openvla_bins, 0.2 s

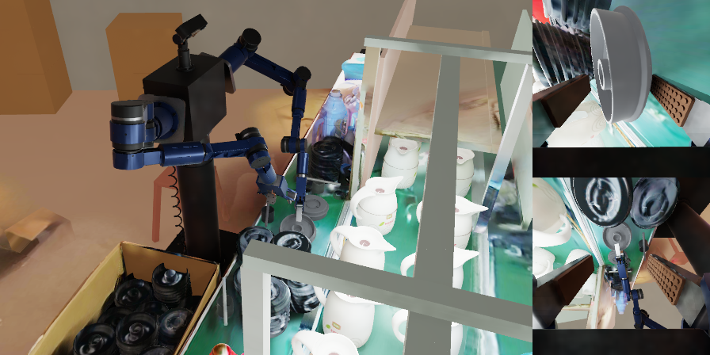R 47 72 1603, 20 37 91, -94 -19 29, 67. L 132 182 1904, -8 97 -22, 8 22 97, 71. Base. Camera 1283, 0 -83 -56

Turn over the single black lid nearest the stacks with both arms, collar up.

128 128 128 128 128 128 236 125 132 134 156 130 127 246 128 128 128
